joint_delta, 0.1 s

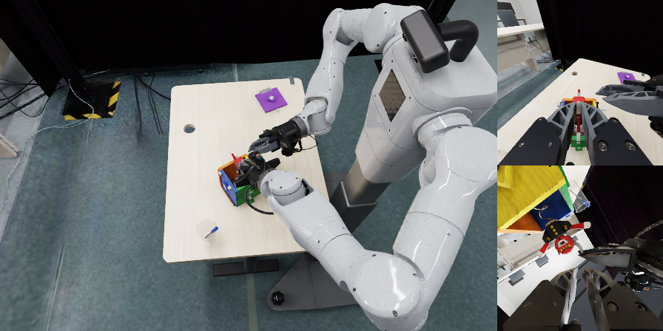R joints -82 -33 19 -119 -121 42 23, 371 -70 245, 90 44 1, -37 75 54, 14. L joints 5 -40 27 -114 -75 7 6, 403 -31 228, 38 -74 -56, -89 -46 0, 6. Camera 428 470 1071, -4 -50 -86, -100 9 0

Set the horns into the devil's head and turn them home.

R500500500500500500500499 L527513510509541429495494
